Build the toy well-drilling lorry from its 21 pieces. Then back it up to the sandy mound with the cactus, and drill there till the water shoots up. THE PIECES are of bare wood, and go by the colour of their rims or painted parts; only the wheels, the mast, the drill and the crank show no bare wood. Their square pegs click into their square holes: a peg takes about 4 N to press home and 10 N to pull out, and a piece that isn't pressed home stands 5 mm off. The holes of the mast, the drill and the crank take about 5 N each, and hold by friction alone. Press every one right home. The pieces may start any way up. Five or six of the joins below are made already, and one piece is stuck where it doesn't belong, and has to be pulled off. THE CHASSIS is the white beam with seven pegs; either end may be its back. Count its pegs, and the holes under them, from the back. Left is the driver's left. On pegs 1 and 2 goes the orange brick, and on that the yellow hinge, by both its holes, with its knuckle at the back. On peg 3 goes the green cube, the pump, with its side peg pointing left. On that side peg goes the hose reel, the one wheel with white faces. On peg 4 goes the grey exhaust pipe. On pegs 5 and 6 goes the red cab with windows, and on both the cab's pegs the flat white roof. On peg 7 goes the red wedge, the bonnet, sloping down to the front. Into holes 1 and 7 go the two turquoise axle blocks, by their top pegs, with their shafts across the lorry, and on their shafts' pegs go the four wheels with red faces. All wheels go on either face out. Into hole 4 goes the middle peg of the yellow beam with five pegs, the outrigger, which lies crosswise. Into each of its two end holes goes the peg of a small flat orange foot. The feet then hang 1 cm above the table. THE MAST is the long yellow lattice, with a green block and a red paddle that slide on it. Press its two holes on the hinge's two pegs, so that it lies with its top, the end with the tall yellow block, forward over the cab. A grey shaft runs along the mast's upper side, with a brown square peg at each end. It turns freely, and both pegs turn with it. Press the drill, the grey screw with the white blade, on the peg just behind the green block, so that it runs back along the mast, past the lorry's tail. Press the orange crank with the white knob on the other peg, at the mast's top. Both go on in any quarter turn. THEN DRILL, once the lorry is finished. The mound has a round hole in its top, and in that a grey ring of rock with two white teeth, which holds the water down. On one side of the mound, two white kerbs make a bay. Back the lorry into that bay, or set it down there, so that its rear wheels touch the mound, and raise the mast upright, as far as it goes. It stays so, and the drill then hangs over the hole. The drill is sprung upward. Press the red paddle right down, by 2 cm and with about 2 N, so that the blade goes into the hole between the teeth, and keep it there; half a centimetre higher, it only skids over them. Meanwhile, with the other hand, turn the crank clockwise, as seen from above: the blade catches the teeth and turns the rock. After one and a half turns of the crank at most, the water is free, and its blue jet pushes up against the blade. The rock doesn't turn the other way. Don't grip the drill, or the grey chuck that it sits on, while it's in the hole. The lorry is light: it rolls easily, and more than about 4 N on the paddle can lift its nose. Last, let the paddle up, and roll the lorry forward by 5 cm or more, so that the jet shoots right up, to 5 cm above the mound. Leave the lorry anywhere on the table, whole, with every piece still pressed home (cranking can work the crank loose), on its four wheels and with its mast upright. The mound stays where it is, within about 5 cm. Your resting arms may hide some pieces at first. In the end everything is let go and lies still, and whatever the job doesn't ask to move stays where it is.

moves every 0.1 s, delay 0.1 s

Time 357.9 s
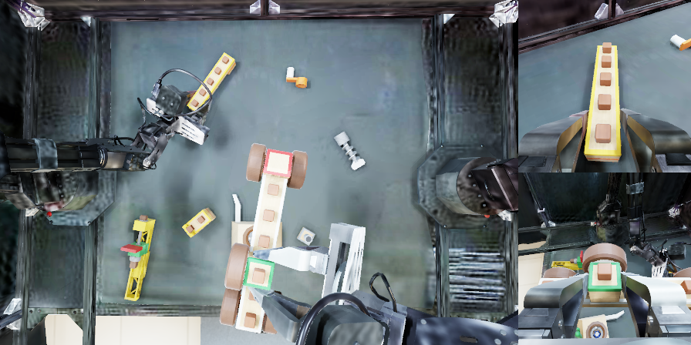C588 R495584224415550516481499402031 L461670304547551572416500555030

L539466473495515492490
L549465461494521491490
L551463455495524492490
L548460451497525493490
L544458449498526493490
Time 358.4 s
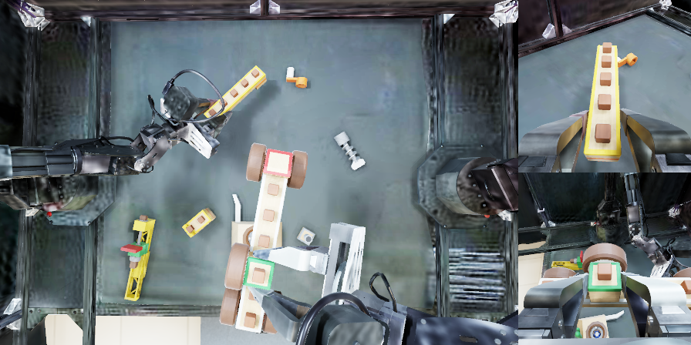C588 R495584224415550516481499402031 L478655291568550553433514573030

L538457445499527494490
L533456444499527495490
L526456440501527496490
L521454438502527497490
L513455436505528498490
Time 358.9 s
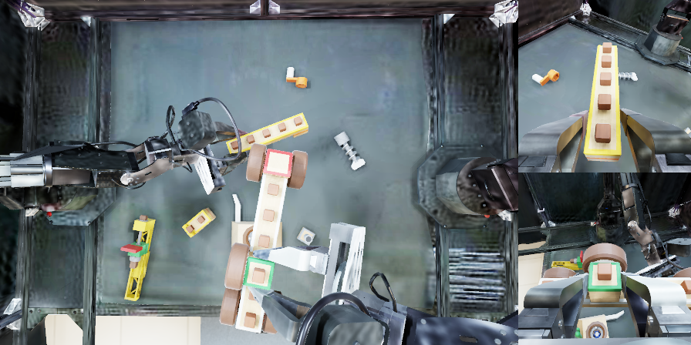C588 R495584224415550516481499402031 L492637267587546520468521592030

L508454436506528499490
L498455438510527500490
L492456440512526502490
L487458452514521502490
L485459463517517502490
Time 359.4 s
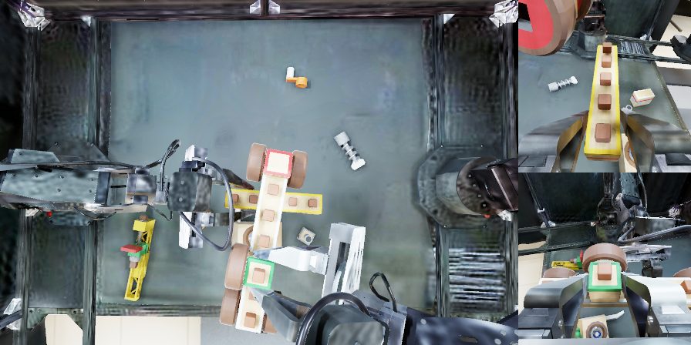C588 R495584224415550516481499402031 L491619240587547488507511599030

L490463480513510501490
L497468492507504500490
L501480499
L503490500
L503496500
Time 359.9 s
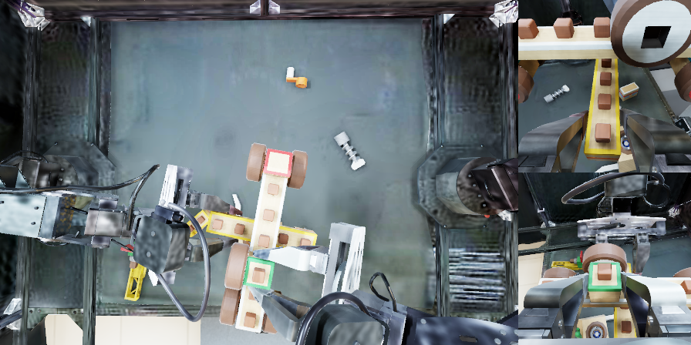C588 R495584224415550516481499402031 L487607233585551485519498598030

L504495500
L504497499
L504496499
L504497499
L504497499
L504497499
L504496499
L503496499
L503497499
L504496499
L504497500
L504498499
L503497499
L503497499
L504498499
L504498499
L504496499
L504498499
L504497499
L503497499
L503497499
L504498499
L504497499
L504498499
L504498499
L504498499
L504498499
L504498499
L504497499
L504498499
L503498499
L503499498
L504494499
L505490499500498499490
L505487498
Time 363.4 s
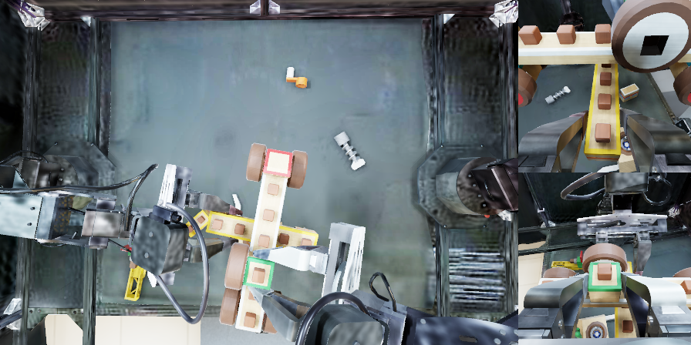C588 R494584224415550516481499402031 L488605233585551485518498598030

L505489497501498499490
L505493498
L504496498
L502499499
L501500499
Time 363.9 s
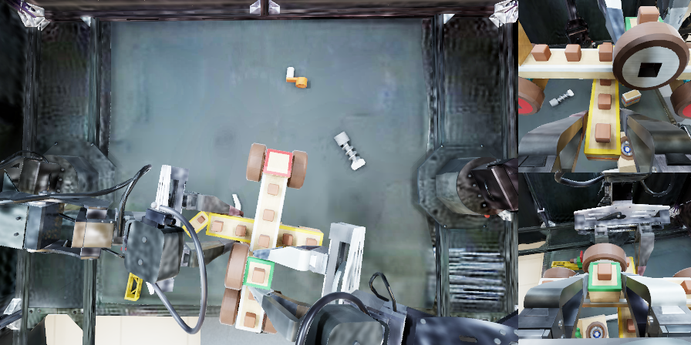C588 R494584224415550516481499402031 L488601233586550488515498599030

L501499498
L500500498
L500498498
L500497498
L501499498
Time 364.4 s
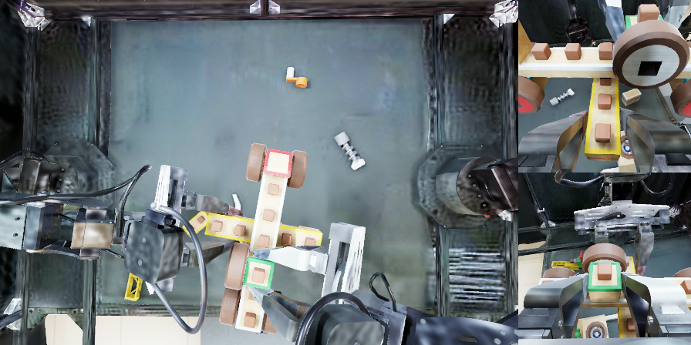C588 R494584224415550516481499402031 L488601233586550488515498599030

L501499498
L502499499
L502499498
L501498498
L501498498
L502499498
L502499498
L502499498
hold
L501500498
L501498498
L501499498
hold
L501499499
hold
L502499499
L502499499
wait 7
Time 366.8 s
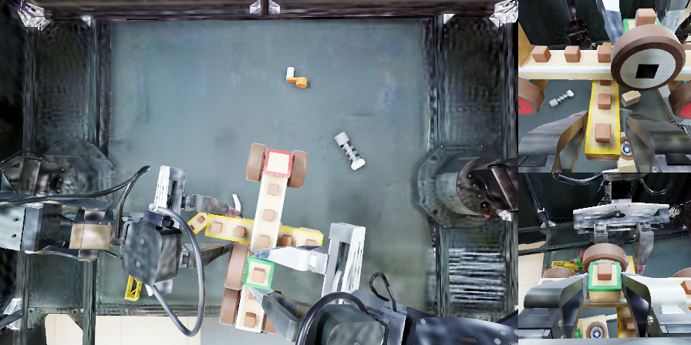C588 R494584224415550516481499402031 L488601233586549488515498599030

hold
L500502500
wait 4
L501501500501499501490
hold
hold
hold
L499501500
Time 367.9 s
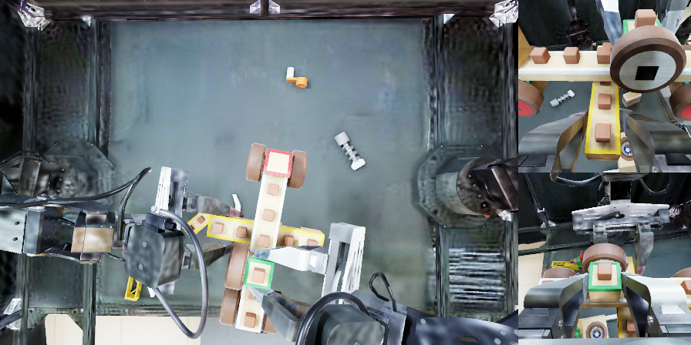C588 R494584224415550516481499402031 L488601233586550489515497599030

hold
L498499499
hold
hold
hold
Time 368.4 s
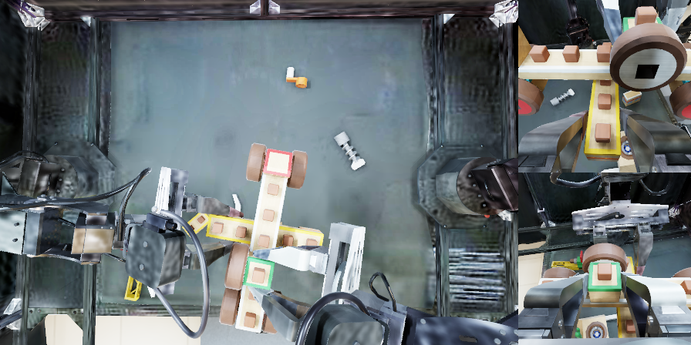C588 R494584224415550516481499402031 L488601233586551489514497599030

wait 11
L500499501
L500497500500501499490
L501497500
L500496501
L501496503
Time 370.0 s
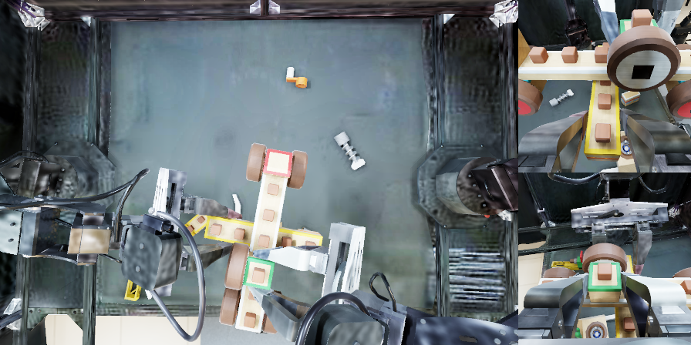C588 R494584224415550516481499402031 L488600232586550488515497599030

L500497504
L499498504
L498499503
L499500502
L500501500
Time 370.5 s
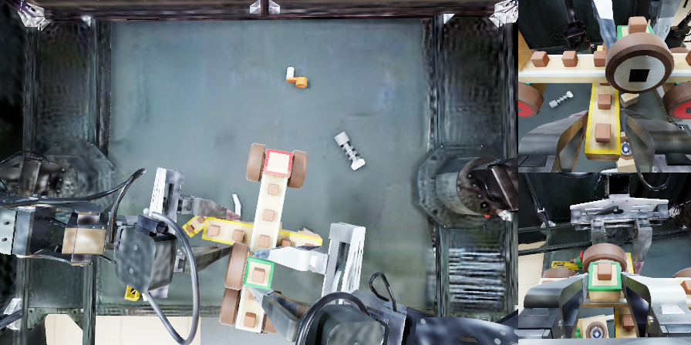C588 R494584224415550516481499402031 L487599232586549488516497599030

L502501500
L504502498
L505502500
L506501501
L504501503
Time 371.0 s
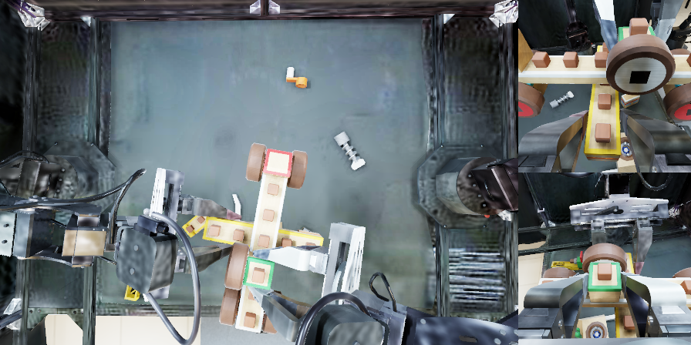C588 R494584224415549516481499402031 L488599232586549488515497599030

L503502505
L501502506
L500501507
L499502504
L497503502
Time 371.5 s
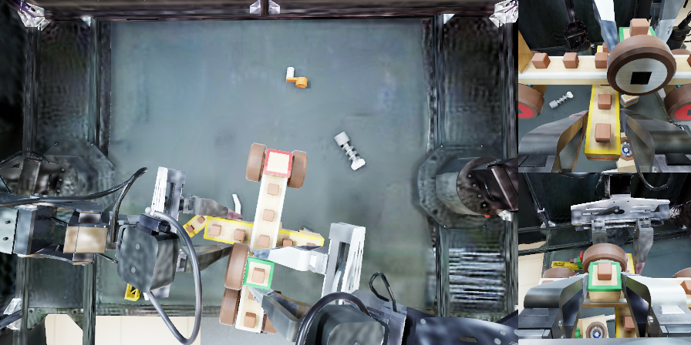C588 R494584224415549516481499402031 L488599232586549487516497599030

L499501501
L501499501
R500502499 L501500501
R500503500499500499490 L501498500
R500504499 L501497500
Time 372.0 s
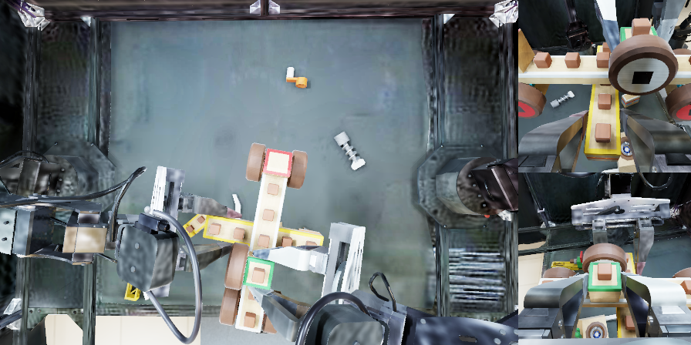C588 R494584224415550516481499402031 L488599233586550488515497599030

R500504498 L502496500
R500503499 L502496501
R500504499 L502496501
R500504499 L502496500
R500504500 L503497501
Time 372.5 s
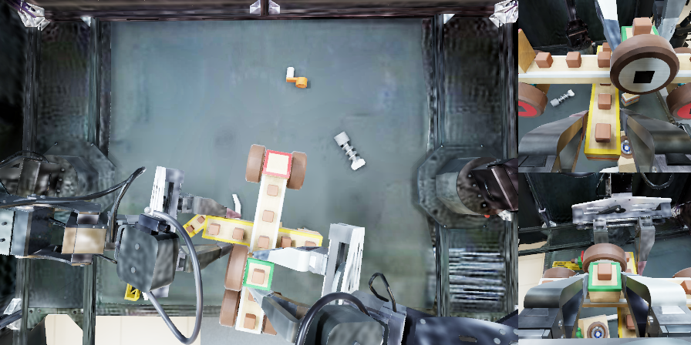C588 R494584224415550516481499402031 L487599233585551488515497599030

R500504500 L502496500
R501504500 L502496500
R500504500 L502496500
R501504500 L502496500
R501504500 L503496501
R500504500 L503496501
R501504500 L502496500
R500504500 L502496500
R501504501 L503496501
R500505500 L503495500
R501504500 L503496501
R501508499499500497490 L502492501499500497490
R501512498498501496490 L502487500499500496490
R501517497497501495490 L502482499500500495490
R500520496496501494490 L502478500500500494490
R500523496495502493490 L502474499500501493490
R501525495495502492490 L502469499499501491490
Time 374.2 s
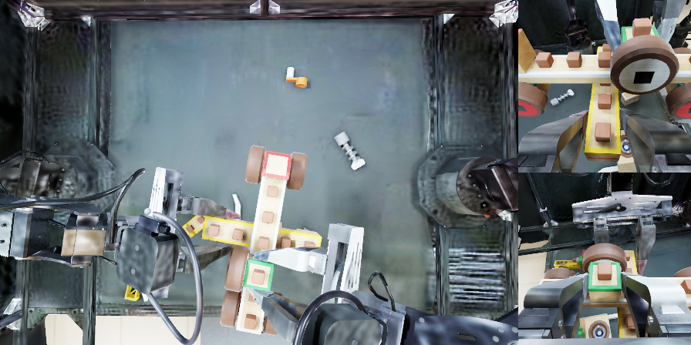C588 R494585224415550515481497402031 L487599232585551488515497599030

R501524495496501493490 L501470501499501490490
R500522496497501494490 L500471503500500488490
R500520496498501495490 L503470503501500491490
R500519497499501495490 L505475502501500497490
R501516497499501495490 L502480501498500496490
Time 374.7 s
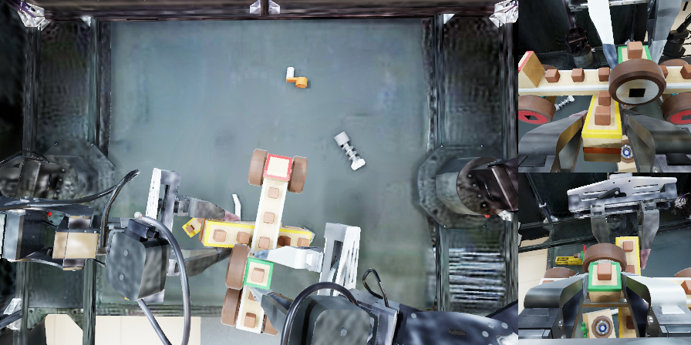C588 R494587223416553514481495402030 L487596232587548488516496599031

R501517497499501495490 L499483499495500492490
R501517497499501495490 L502483499497500494490
R501516498499501496490 L504481500499500498490
R500516498499501496490 L502482502500500497490
R501516498499501495490 L502482503501500494490
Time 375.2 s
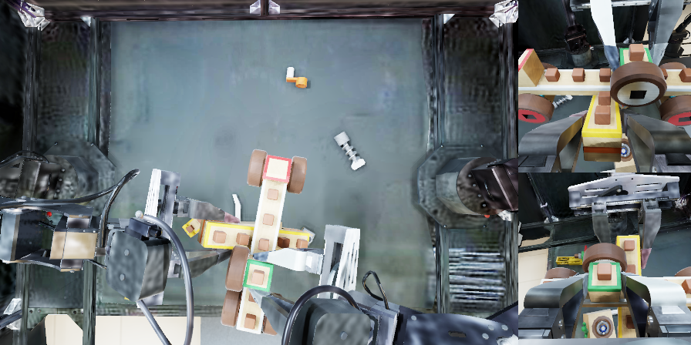C588 R494587223416553514481495402030 L487596231586549487516498599030

R501508501501501498490 L502491502501500495490
R501499503503501501490 L501500503501500498490
R500495504504500502490 L500506502500500501490
R500491506504500503490 L500513503500499503490
R500493504503500502490 L500513502
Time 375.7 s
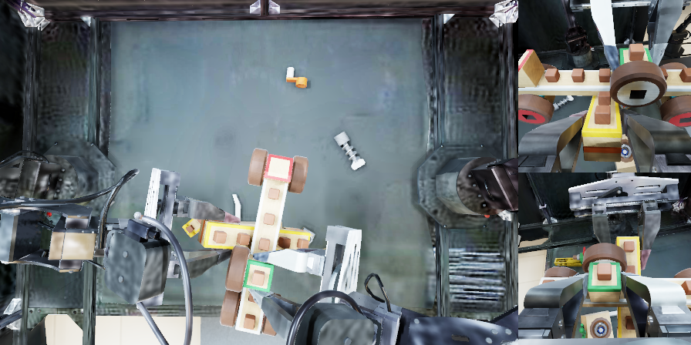C588 R494586223416552515481497402030 L488595232586549487516497599030

R500494504 L500511502
R501495503 L500511502
R501495502 L500511501
R501495503 L500511501
R501496503 L500510501
R501495503 L500510501
R501495503 L500510501
R501496502 L500509501
R501495503 L500511502
R501495502 L500510501
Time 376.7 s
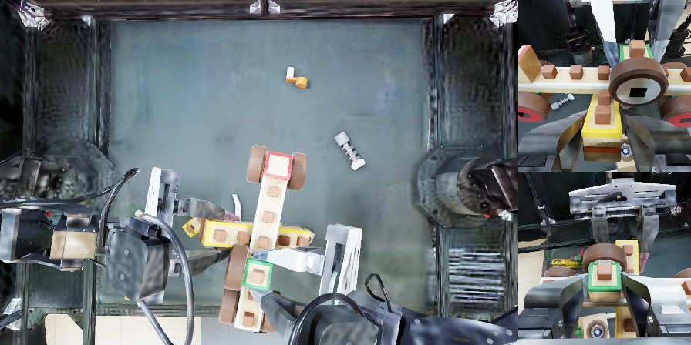C588 R494586224415551516481499402030 L487596232586549488516497599030

R501496502 L500508501
R501496502 L501507502
R501495501 L500508501
R501495502 L501507501
R501495502 L501506501
R501495502 L501507501
R501495502 L501507502
R501496502 L500507501
R501496501 L501506501
R501496501 L501507501
R501496502 L501507501
R501495501 L501506501
R500496502 L501507501
R501496502 L496513501
R501495501 L491520501500500500490
R501496501 L499538503497500499490
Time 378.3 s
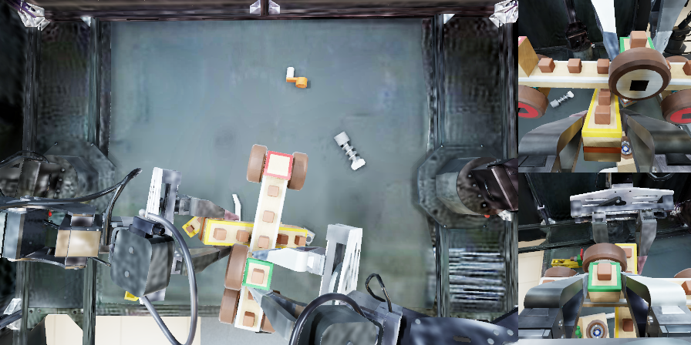C588 R494586224415551516481500402030 L487598232586550488515497599030

R501495501 L509549504494500497490
R501496502 L516561515492495497490
R501496502 L518566526491490497490
R501496501 L514564538493486496490
R500496502 L509561545496484496490
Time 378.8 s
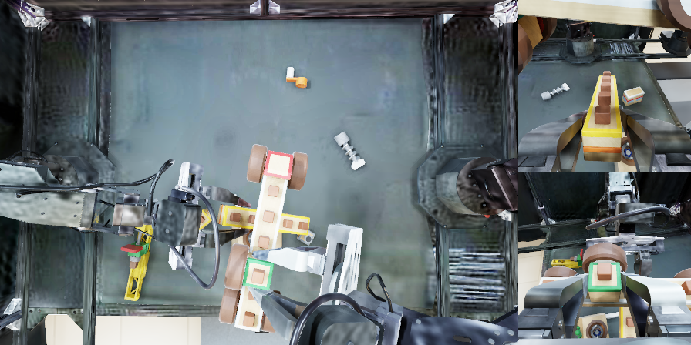C588 R494585224415551516481500402030 L491619236589544488511506599030

R500496502 L501557554499480497490
R501496501 L494554558500477498490
R500497501 L487547559502477499490
R501496501 L481544558504478500490
R495492505499499505490 L479538550505481501490
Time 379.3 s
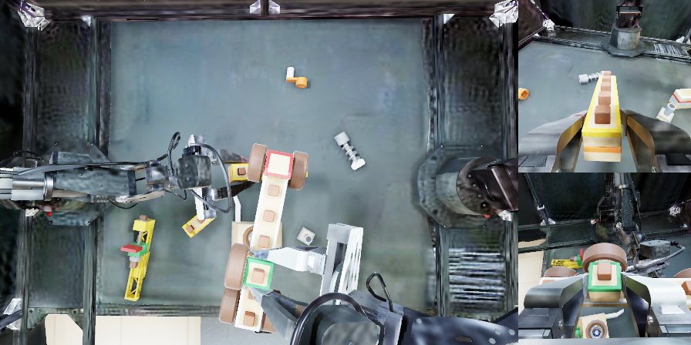C588 R494585224415551516481500402030 L491640257592538513484507598030

R490486508499497509490 L478535543505484502490
R487474517499494516490 L484531527504490502490
R487465522500492521490 L489530516502495503490
R492458525501491525490 L493521507501498503490
R497456523502490526490 L494513504
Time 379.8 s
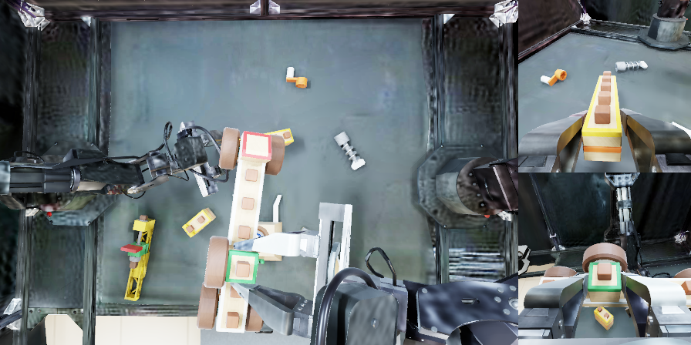C588 R490575229406532509489496401030 L487651269588538529468502595030

R505457518503488526490 L494508504
R511457516504488526490 L494507504
R510476518507487523490 L494507504
R507494521510487520490 L494507504
R499524525510489510490 L494508504
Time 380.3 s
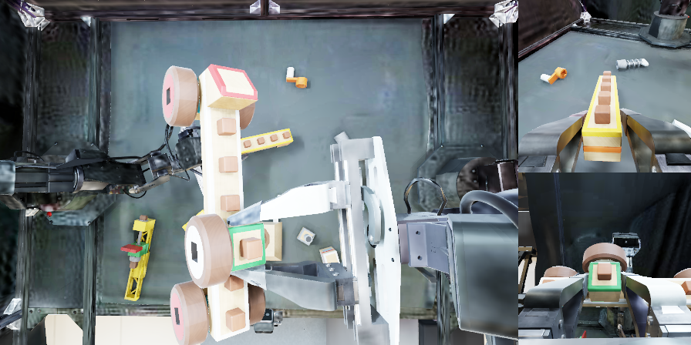C588 R492557239401493492507504400030 L487652270588538529468501595030

R493545527509492503490 L494507504
R489559525506494496490 L494507504
R488566524504495493490 L495507503
R490567524502496491490 L494507504
R493568524501496491490 L494507504
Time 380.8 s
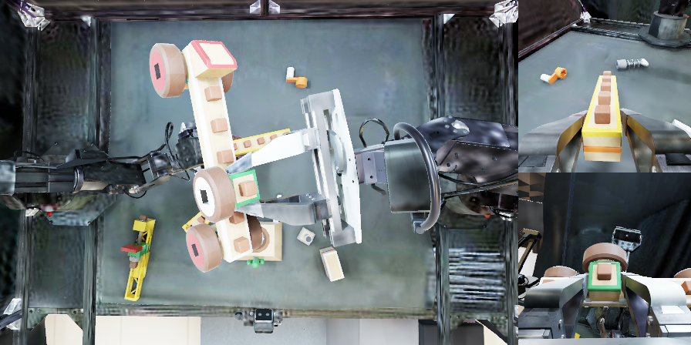C588 R490574250402491480518518403030 L487652270588538529468501595030

R497567525500497491490 L494507504
R500567524499497491490 L494508504
R506565524497497491490 L494507504
R509565523496496491490 L494506503
R514565523494496491490 L495506504
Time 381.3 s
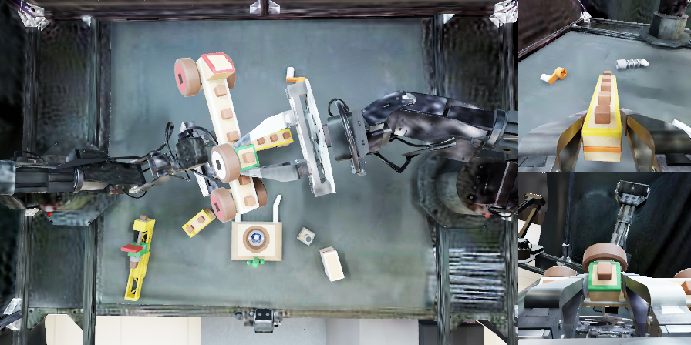C588 R490600259403503474526518405030 L487652270588538529468501595030

R518563521493496491490 L494507504
R523561519491497491490 L494507504
R526558518490497492490 L494507504
R525551513489497494490 L494507504
R524546510489498495490 L494507504
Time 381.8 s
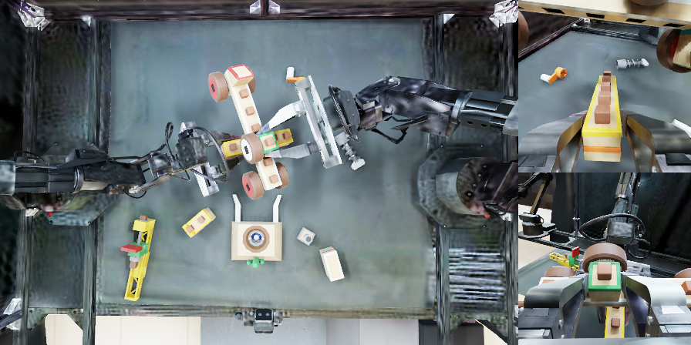C588 R498624268406512467534507406030 L486652270588538529468501595030

R513537505492500497490 L496505503
R503530500495501498490 L497504503
R499520498496501498490 L496505502
R499511497496501499490 L497504502
R501506497496501499490 L497504502
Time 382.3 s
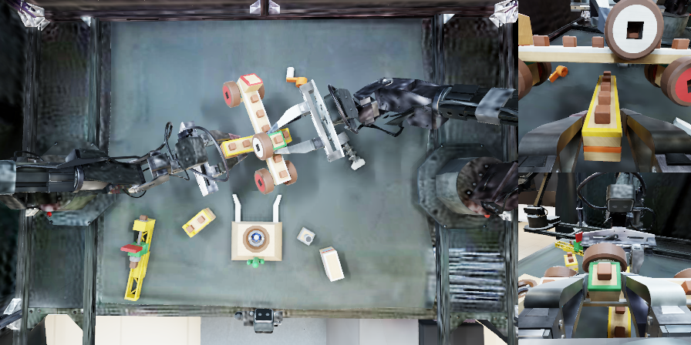C588 R502636270407513465536501407030 L486653270587538530467501595030

R501505498497501499490 L497504502
R501504498497501499490 L497504502
R501505498497501499490 L497504502
R501505498497501499490 L497504502
R501505499496501499490 L497503502
R501505498497501499490 L498502502
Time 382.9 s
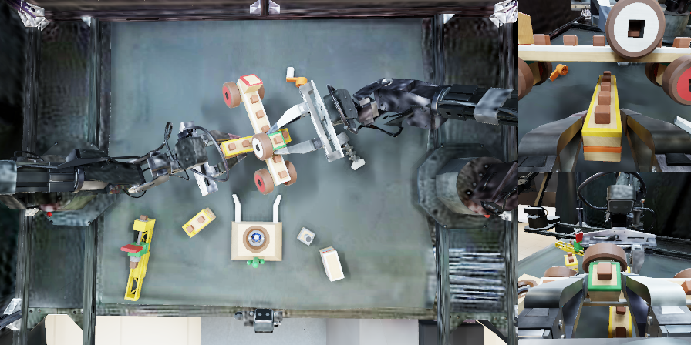C588 R502636270407513465536501407030 L486653270587539530467501594030

R501504498497501499490 L498501502
R501505498497501499490 L498501502
R501505498497501499490 L498501501
R501504498497501499490 L499501502
R501504498497501499490 L498501501
R501505498497501499490 L498501501
R501505499497501499490 L498501502
R501505499497501499490
R501504498497501499490
R501504498497501499490
R501505498497501499490
R501503498497501500490
R501504498497501499490
R501504498497501499490
R501505498497501499490
R501508498497501499490 L500505499
R500511498497501499490 L500510499
R500514498497501499490 L500513500
R500514499496502499490 L501515500
R500513498497501499490 L501512500
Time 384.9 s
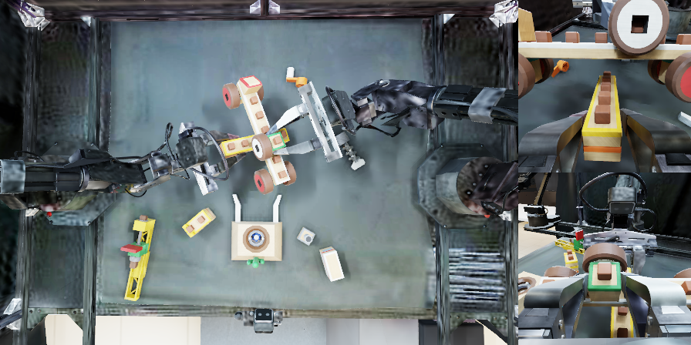C588 R501638270407513465536501407030 L485656271587539530467501594030

R501513498497501499490 L500509500
R501514497497501499490 L500506500
R501514497497501499490 L500505500
R501514497496501499490 L500505500
R501515497496501499490 L500505500
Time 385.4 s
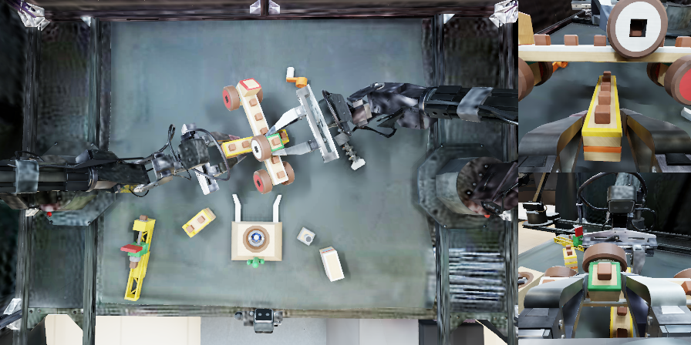C588 R501642270407513464536501407030 L485659270587539530467500594030

R501511497497502499490 L500504500
R501508496497501499490 L500503500
R502506497497501499490 L500502500
R502506498497501499490 L500502500
R502505498497501499490
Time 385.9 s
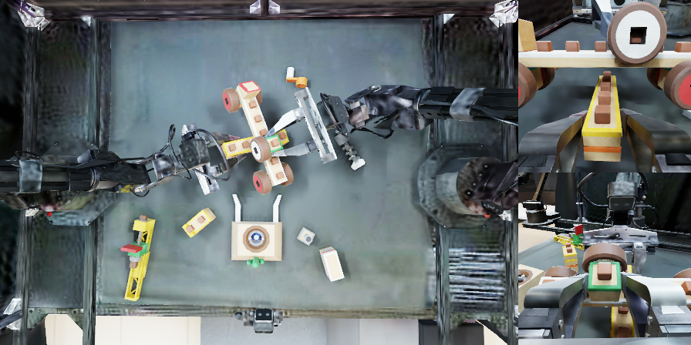C588 R501644269407512464536501407030 L485660271587539530467500594030

R502505498497501499490 L500502500
R502504498497501499490
R502504498497501499490 L500502500
R502505498497501499490 L500502501
R502505498497501499490 L500502501
R502505498497501499490 L500502500
R502505498497501499490
R502505498497501499490 L500502501
R502505498497501499490
R502505499497502498490 L500502500
R502505499497502499490
R502505498497501499490
R502504498497501499490 L500502500
R502504498 L500502500
R502504498
R502504498497501499490
R502508497496503499490
R501511495496504499490
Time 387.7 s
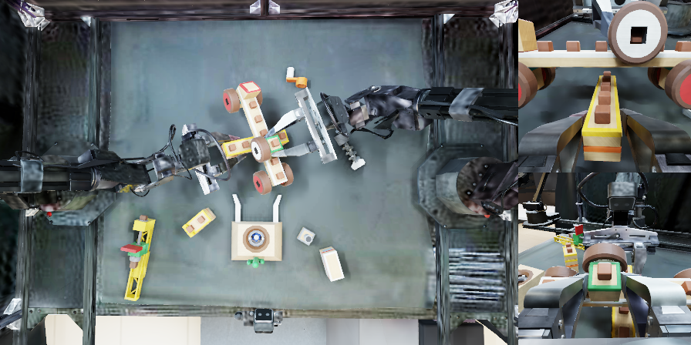C588 R501644269407512465535500406031 L485660271587539530467500594030

R501512493495505499490
R501512493495505499490
R501510495496504499490
R501507496497502499490
R500505499
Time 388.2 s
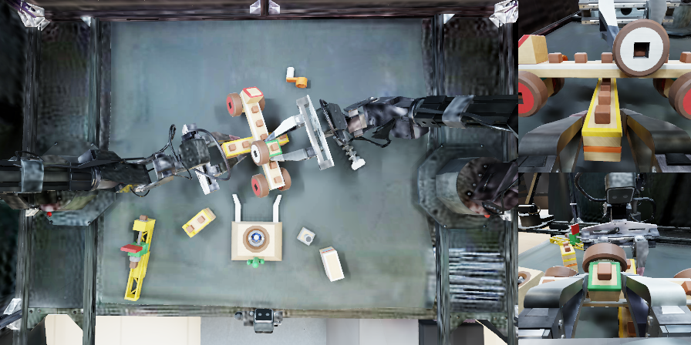C588 R500647268406511469531496405031 L485660271587539530467500594030

R499504499
R498503500
R496502501
R496502501
R497501500
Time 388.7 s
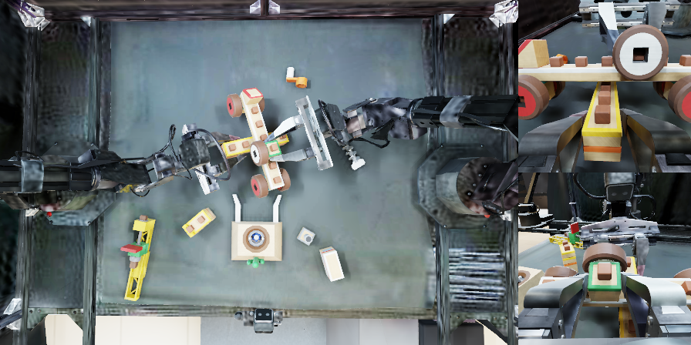C588 R500648268406512469530496405031 L485660271587539530467500594030

hold
hold
hold
R498502500
R498504500500501501490
R498504500
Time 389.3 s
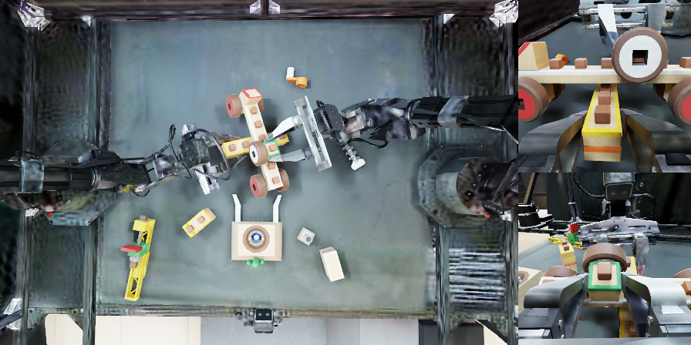C588 R499649268405512470530495405031 L485660271587539530467500594030

R498503499
R497500499
R497499499
R497499500
R498500503
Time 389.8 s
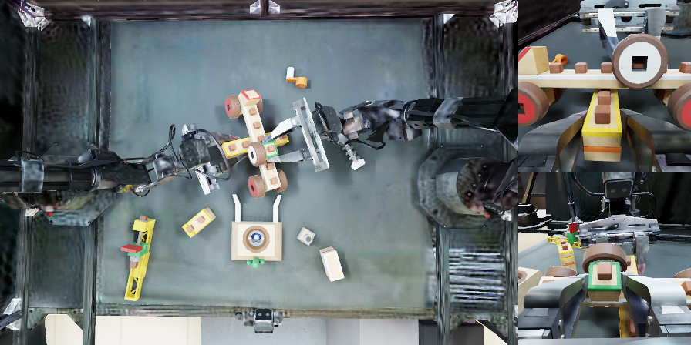C588 R499650267405511470529495405031 L485660271587539530467500594030

R500501503
R503502503
R504502501
R505503501
R504503499
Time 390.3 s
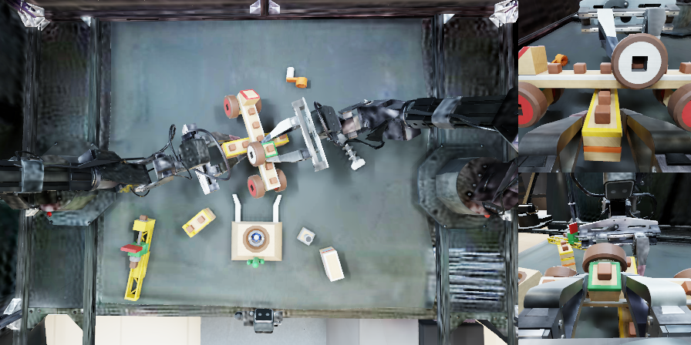C588 R498649267405510470530496405031 L485660271587539530467500594030

R504502497
R503501496
R501501497
R500500499
R499499500
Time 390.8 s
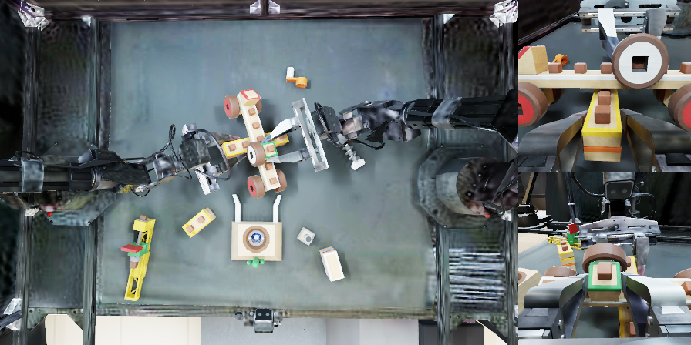C588 R498650267405510470530496405031 L485660271587539530467500594030

R499500502
R500500504
R501502502
R502504500
R502505498 L500499500
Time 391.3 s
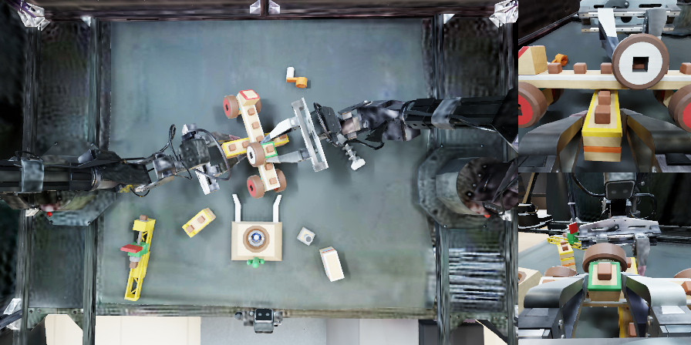C588 R498650267405510470530496405031 L485660271587539530467500594030

R502507498499499498490 L501498501501500499490
R502507498 L501498500
R503507497 L502497500
R503507498 L502497500
R503507498 L501497501
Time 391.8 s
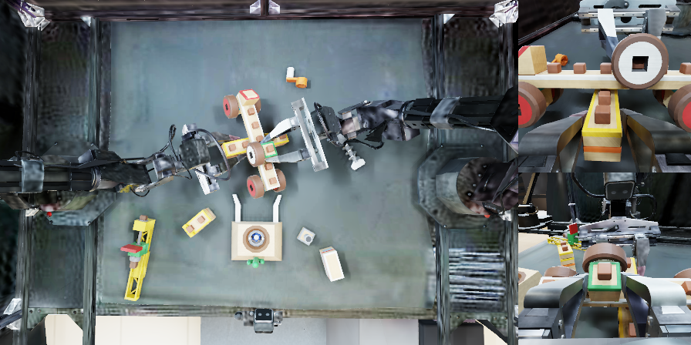C588 R498650267405510470530496405031 L485660271587539530467500594030

R503508498 L502497500
R502507498 L501497500
R503508498 L502496500
R502508497 L501497500
R502508497500499497490 L501497501
R503508498500500497490 L502496501
R503508497500499497490 L501497501
R503508498 L502497500
R503507497 L502497500
R503508498 L502496500
R502507498 L502497500
R502511496499499497490 L503495500501500498490
R501514494499498496490 L504493501501500497490
R500518491499497495490 L505491502501500496490
R500520489499497494490 L506489502501500496490
